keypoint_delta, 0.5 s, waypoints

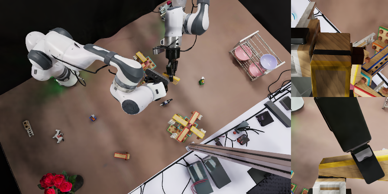R 84 883 298, 42 72 55, 82 -5 -56, 32. L 144 885 312, 3 61 -79, 42 71 57, 32. Camera 1329, 0 97 23, 100 0 0

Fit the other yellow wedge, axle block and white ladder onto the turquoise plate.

R499496495526498483474501518 L502502500487477482514522518
